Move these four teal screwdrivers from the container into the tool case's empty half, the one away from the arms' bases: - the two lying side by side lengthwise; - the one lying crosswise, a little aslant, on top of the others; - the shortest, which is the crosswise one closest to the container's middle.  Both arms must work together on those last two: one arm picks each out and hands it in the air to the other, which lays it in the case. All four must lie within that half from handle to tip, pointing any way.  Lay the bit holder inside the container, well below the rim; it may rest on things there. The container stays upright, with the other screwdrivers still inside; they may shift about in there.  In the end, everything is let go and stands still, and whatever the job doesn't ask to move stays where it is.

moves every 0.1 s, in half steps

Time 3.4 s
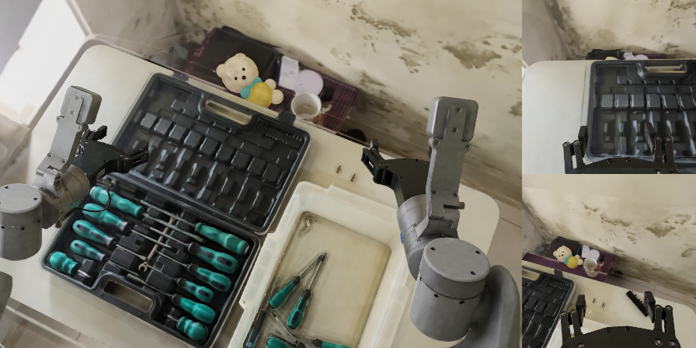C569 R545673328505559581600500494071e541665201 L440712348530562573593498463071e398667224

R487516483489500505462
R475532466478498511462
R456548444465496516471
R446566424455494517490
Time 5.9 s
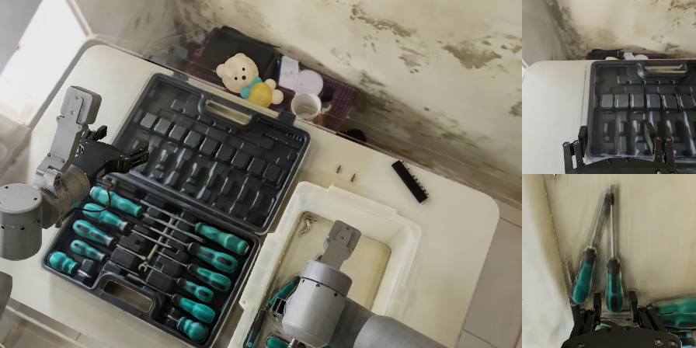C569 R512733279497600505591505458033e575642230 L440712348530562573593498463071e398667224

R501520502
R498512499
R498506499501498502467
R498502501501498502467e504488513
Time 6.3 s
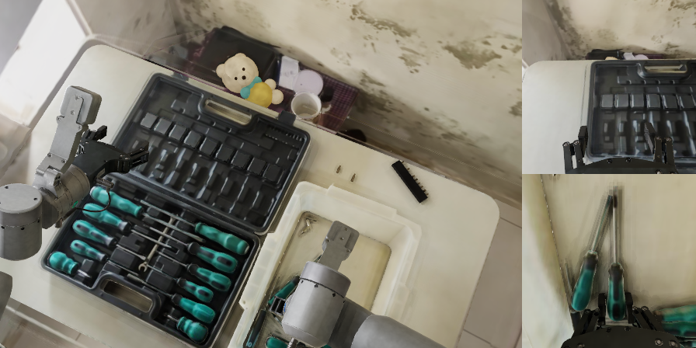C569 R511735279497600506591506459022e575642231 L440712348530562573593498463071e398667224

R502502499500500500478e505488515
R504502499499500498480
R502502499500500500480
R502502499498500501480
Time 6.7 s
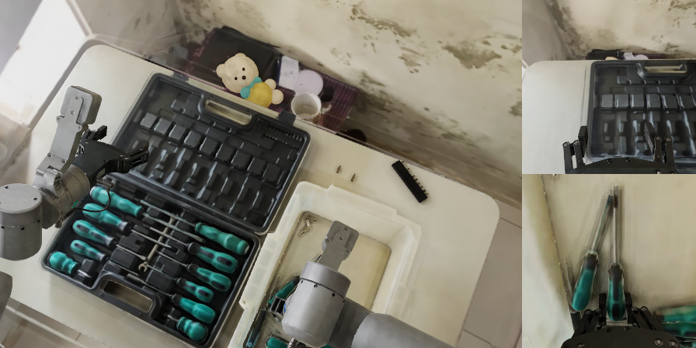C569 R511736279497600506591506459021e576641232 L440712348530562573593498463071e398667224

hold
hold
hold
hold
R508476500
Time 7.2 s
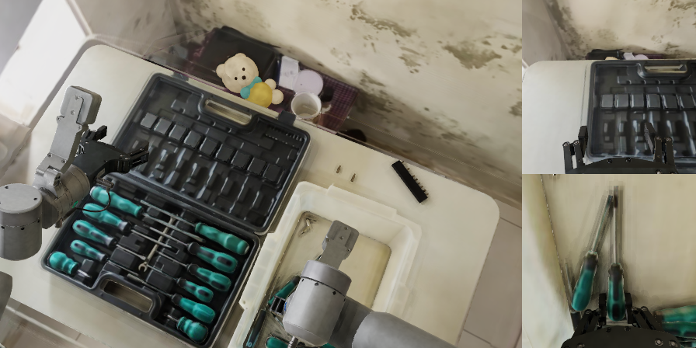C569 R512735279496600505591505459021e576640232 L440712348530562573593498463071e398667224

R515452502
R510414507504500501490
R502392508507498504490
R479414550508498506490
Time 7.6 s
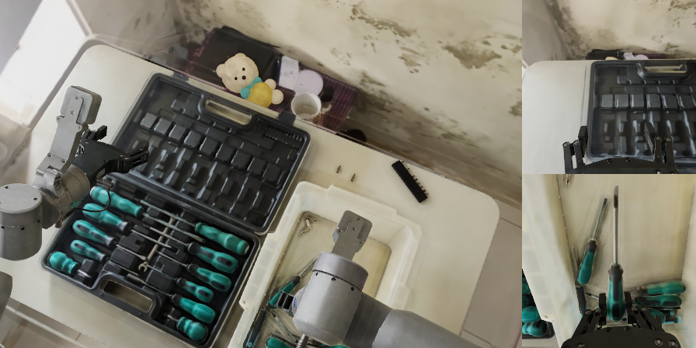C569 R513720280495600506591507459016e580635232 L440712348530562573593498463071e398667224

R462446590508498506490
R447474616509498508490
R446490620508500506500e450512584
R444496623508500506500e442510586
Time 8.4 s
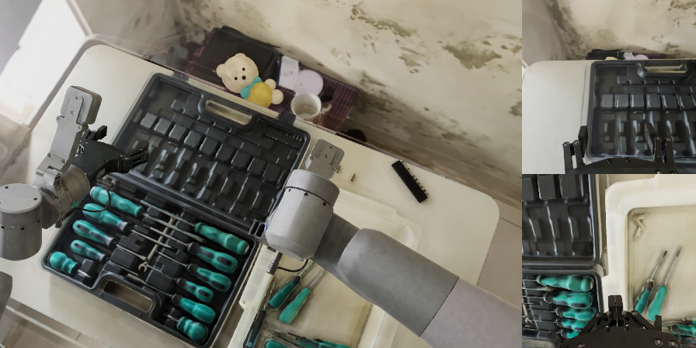C569 R502716304491599511591513460000e571638247 L440712348530562573593498463071e398667224

hold
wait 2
R521504486496508499514
R546512472493516496513
R576526455487524491512
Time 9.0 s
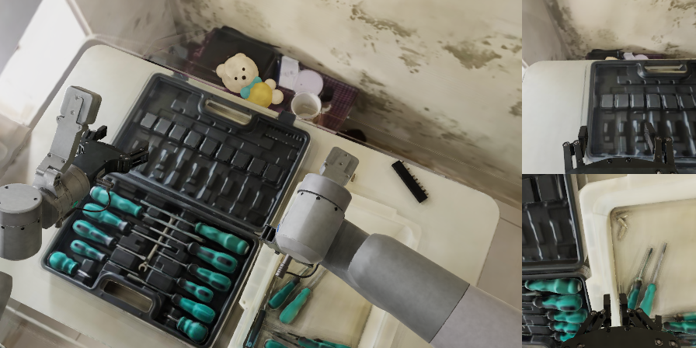C569 R508717301493599508588510453012e573637245 L440712348530562573593498463071e398667224

R589532442483530491500
R566540456485526492500
R533546476488520493500
R510530491493510498500
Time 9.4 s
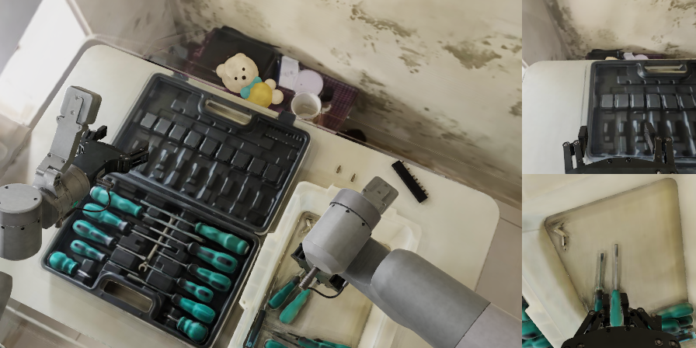C569 R519725294499600500579501439013e576637240 L440712348530562573593498463071e398667224

R501512496
hold
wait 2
R501522498
R506542498500502500500
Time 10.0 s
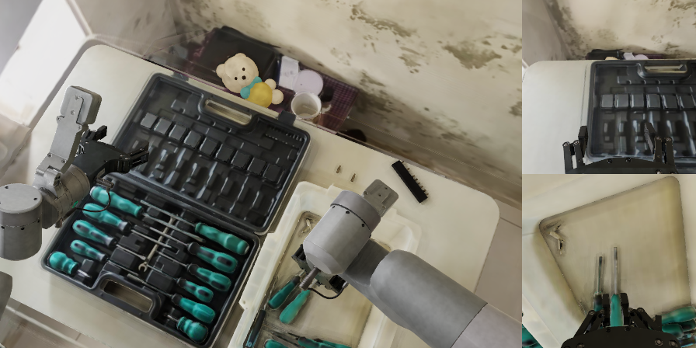C569 R520728294499600500578501438013e575638240 L440712348530562573593498463071e398667224

R505544494
R501534496
R499528496
R499528498
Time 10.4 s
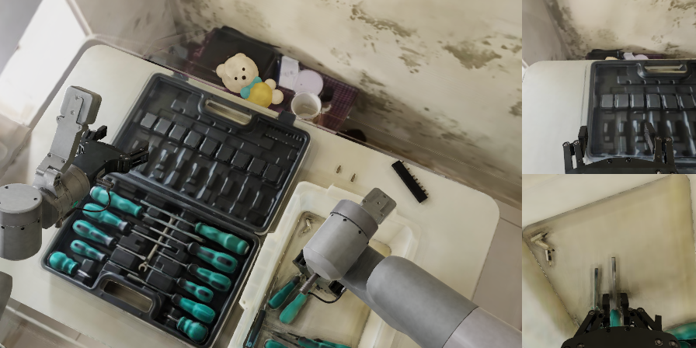C569 R520735294499600499578501437013e573640240 L440712348530562573593498463071e398667224

R499520498
R498512499
R500506500500500500487
R500502500500500500487
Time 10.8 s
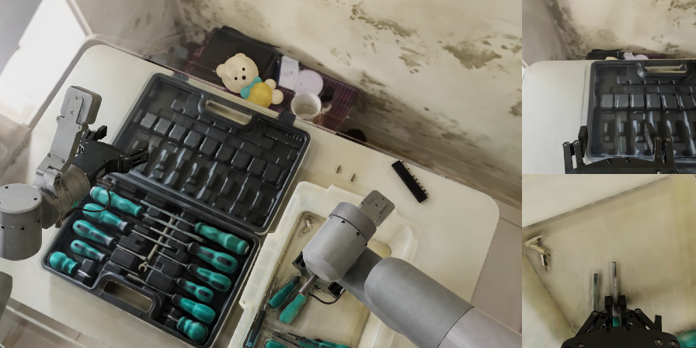C569 R520737294499600499578501437006e572641240 L440712348530562573593498463071e398667224

R500502500500500500493
hold
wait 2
R500474500
R500448500
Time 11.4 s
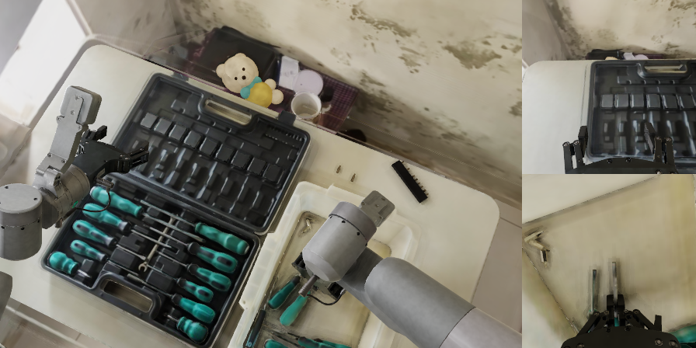C569 R520734293499600498578500437004e573640240 L440712348530562573593498463071e398667224

R502412508506494498497
R501390510512488497497
R481402547515486495497
R462428582517484495497
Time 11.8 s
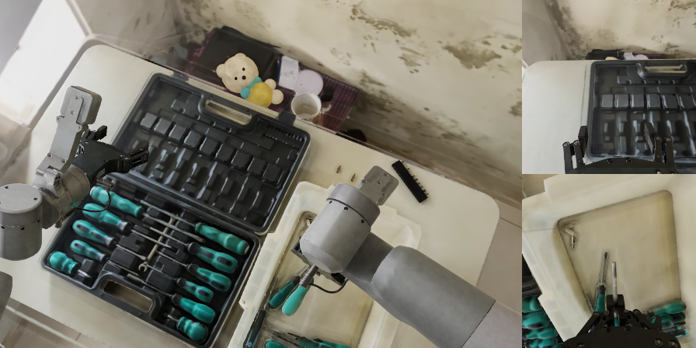C569 R520718296501600504582501442004e577635240 L440712348530562573593498463071e398667224

R442460609517482495497
R442484615515484494497
R437496619513486496497
R437498619513486496497
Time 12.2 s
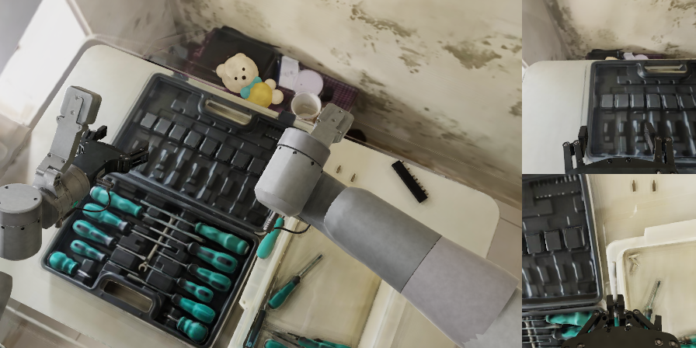C569 R506714322503599516589505454004e563635258 L440712348530562573593498463071e398667224

R440508616513486496497
R443518613513486496497
R470550576507492496497
R492574542
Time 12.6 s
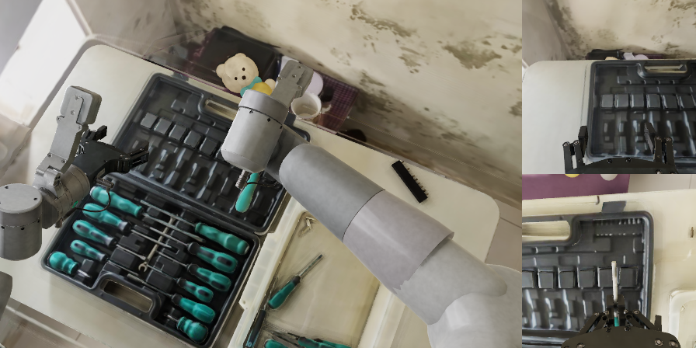C569 R497721341504597524592506461004e549636268 L440712348530562573593498463071e398667224

R505570515
R502548508
R501524504500500500514
R500512500500500500512
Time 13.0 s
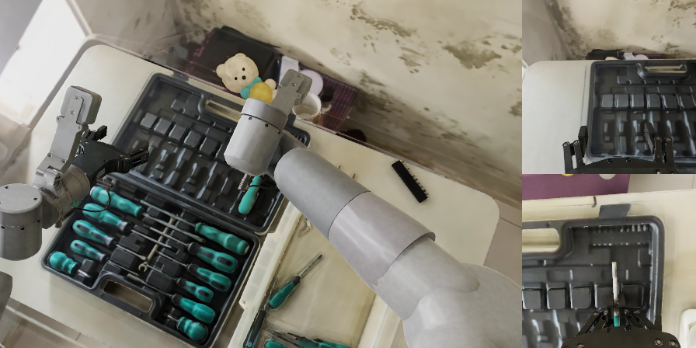C569 R498729342504597523592506461009e544638269 L440712348530562573593498463071e398667224

R500504500500500500510
hold
hold
hold
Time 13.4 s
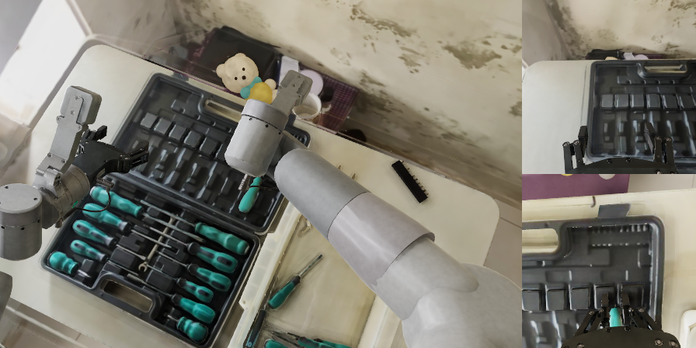C569 R498730342504597523592505461015e545638268 L440712348530562573593498463071e398667224

R497462490500502500500
R494426481499504502500
R507414452498512509515
R521422423497518511515
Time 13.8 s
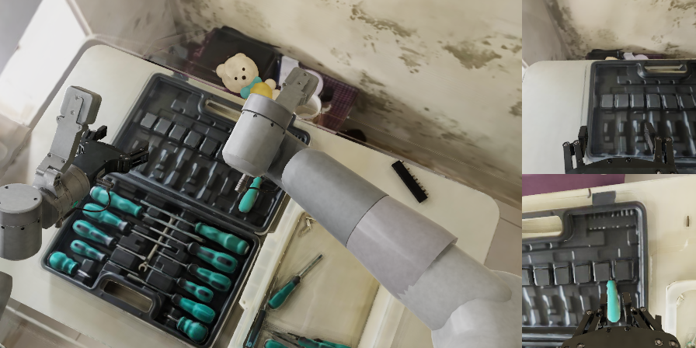C569 R498717335502598521589508455023e553637265 L440712348530562573593498463071e398667224

R534460390495518512511
R538488374495516512500
R547504361493516510500
R545500364493516510500
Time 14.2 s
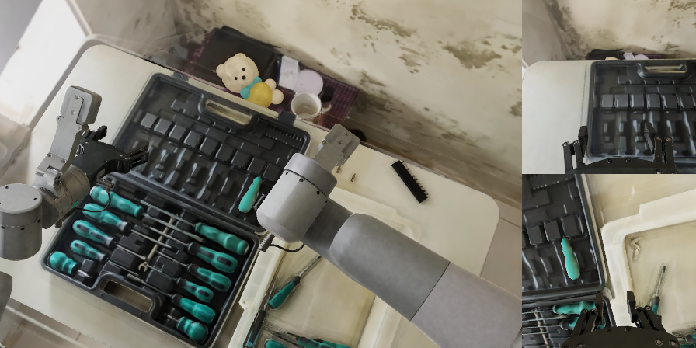C569 R506713310497598518582513444029e570637249 L440712348530562573593498463071e398667224

R541516371491518511500
R536534381491518511500
R522550427492514509500
R508558471495510506500
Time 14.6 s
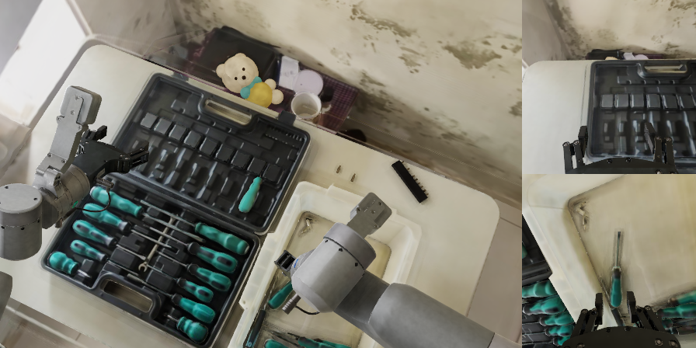C569 R511721292491599514574516435029e578636235 L440712348530562573593498463071e398667224

R503536495499506502500
R500512494
hold
hold
R499520502497504497500
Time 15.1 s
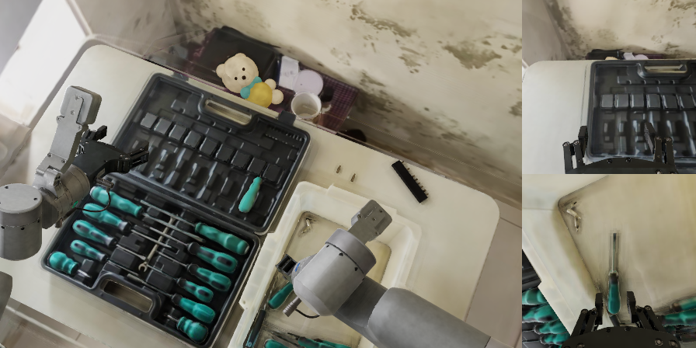C569 R512724292491599513573515433029e577638234 L440712348530562573593498463071e398667224

R497542505494508493500
R496544501494506493500
R498534501495502497500
R500530500
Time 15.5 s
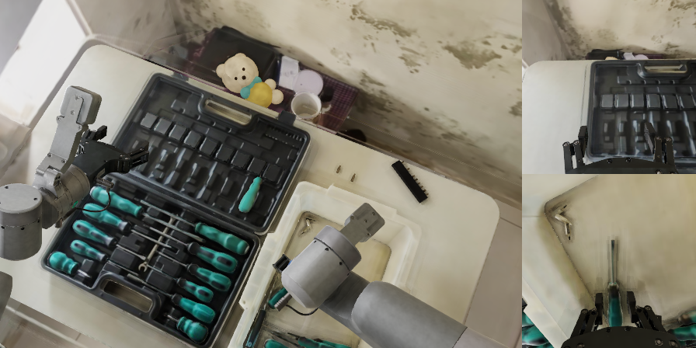C569 R511732293495599510571511431029e574641237 L440712348530562573593498463071e398667224

R499528502
R498520501
R500512500
R500506500500500500471
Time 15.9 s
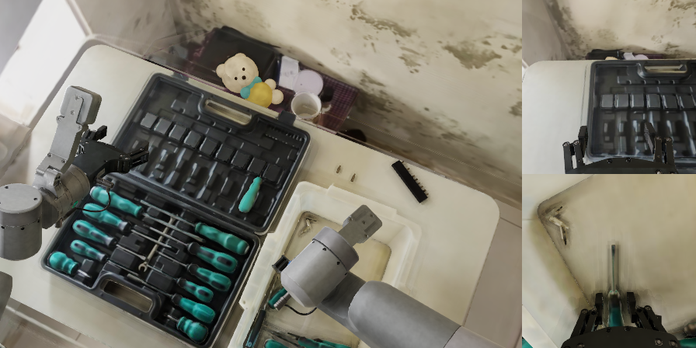C569 R511735293494599510571511431024e572642237 L440712348530562573593498463071e398667224

R500502500500500500471
R500500500500500500481
R500500500499500498485
R500500500499500498485
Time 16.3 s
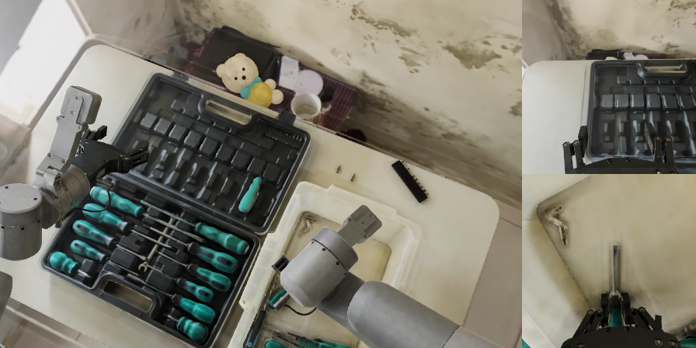C569 R511735293495599510571511431016e572642237 L440712348530562573593498463071e398667224

R500500500500500500485
hold
hold
R503472497
R505446494
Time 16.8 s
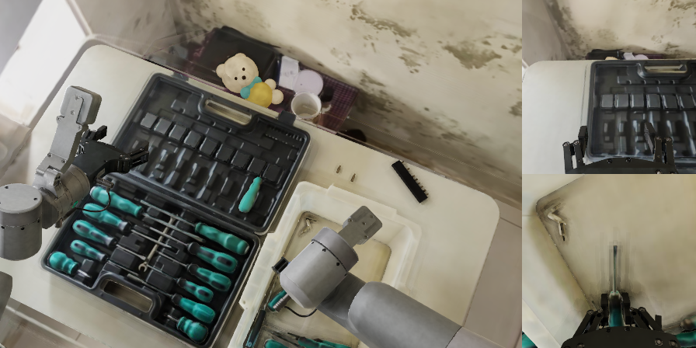C569 R511732292495599509571510431016e573641237 L440712348530562573593498463071e398667224

R501406504504492501490
R498384509505482503490
R471414557507478502490
R446456601509480502490
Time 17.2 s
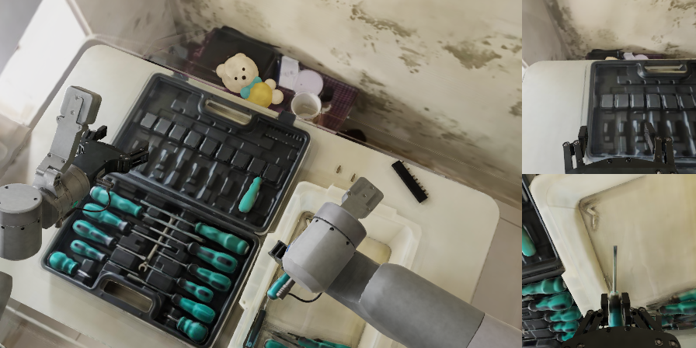C569 R510716295493599510578512438016e576636239 L440712348530562573593498463071e398667224

R425484622507480502490
R428494623506480500490
R427496621504482501490
R427496621505482503490e406506578
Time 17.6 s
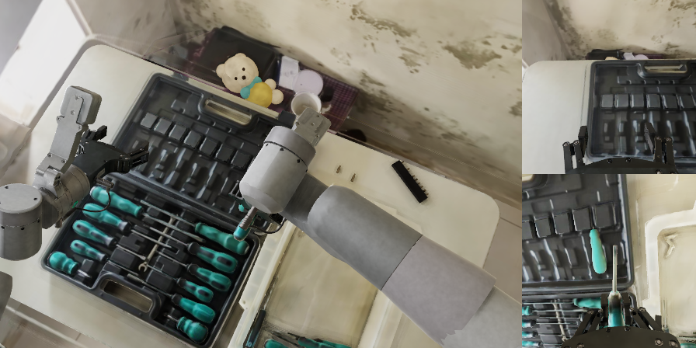C569 R493715322490599513587515452016e559639259 L440712348530562573593498463071e398667224

R429506619505482503490e398504570
R428516615505482503490
R450552577502490501490
R473582543
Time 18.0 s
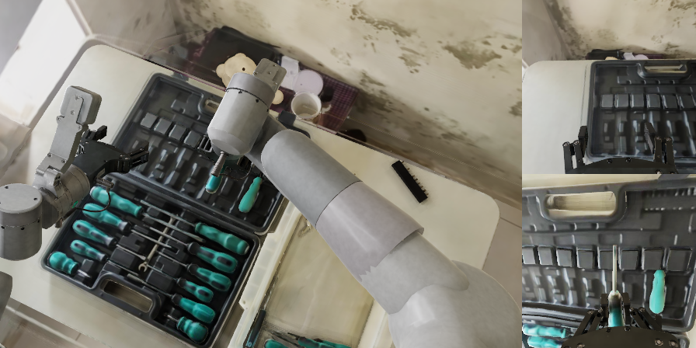C569 R481722341486598515591519462016e540639270 L440712348530562573593498463071e398667224

R493578512
R495552504e460518497
R497528503499500498514e476514495
R493518496498502501512
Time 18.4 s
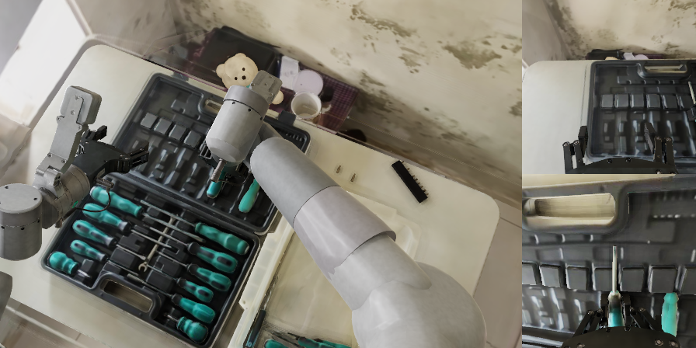C569 R480732342487598514591517461021e533641270 L440712348530562573593498463071e398667224

R496506499500500500510
hold
hold
hold
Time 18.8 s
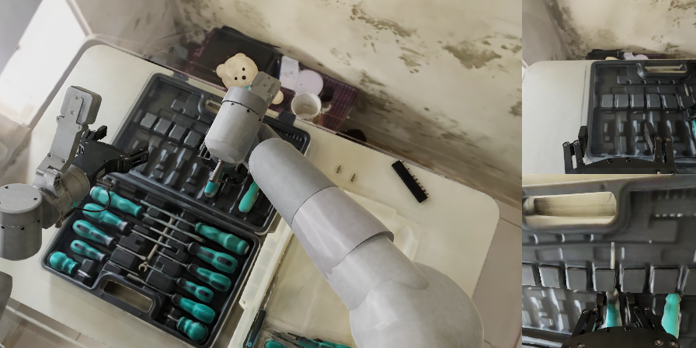C569 R480732342487598514591517461027e533641270 L440712348530562573593498463071e398667224

hold
R505468494500494500500
R510434491499486498500
R518410484501466496487
R519402473500450494487
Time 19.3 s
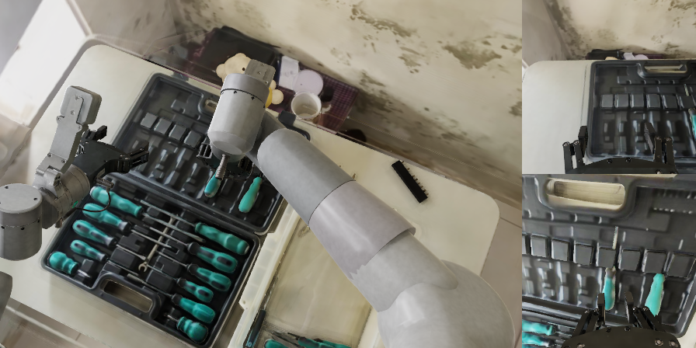C569 R481722339487598511595516473024e539639270 L440712348530562573593498463071e398667224

R533436442500444492490
R542470415500444492500
R549494392499444490500
R548498388497444490500
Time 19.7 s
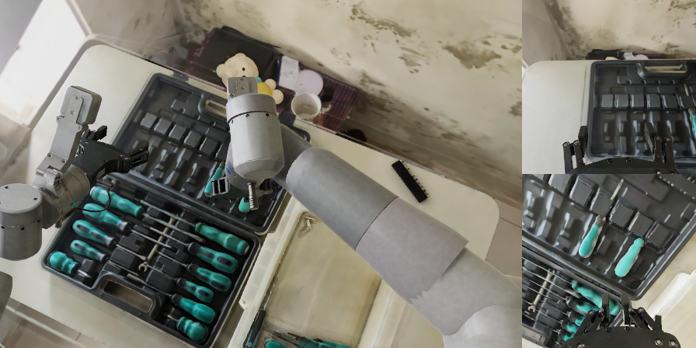C569 R490713320490599505598509518015e555635265 L440712348530562573593498463071e398667224

R547502384497442490500
R548500386498442492500e572462468
R545500383498444492500e568456470
R553498389499444490500
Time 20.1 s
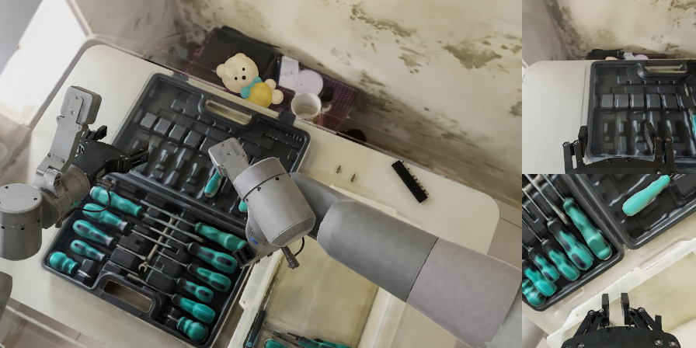C569 R499713298495600501583504556015e569629258 L440712348530562573593498463071e398667224

R548498386497442490500
R545500383495442491500
R537518399496444493500e531434506
R538532422497444490500
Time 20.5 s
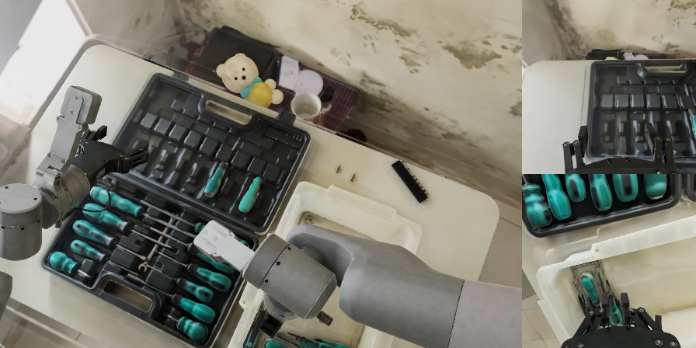C569 R507716277501600499553501585015e576622254 L440712348530562573593498463071e398667224

R527542457498458492500
R514546475496470495500
R505528494499484496500e482480532
R502508499e490482522
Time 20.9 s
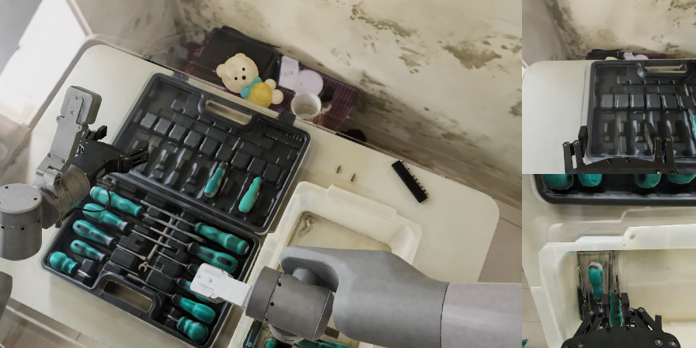C569 R509723272504600497536501593015e574619258 L440712348530562573593498463071e398667224

R502498508
R501498504
hold
hold
R502520501
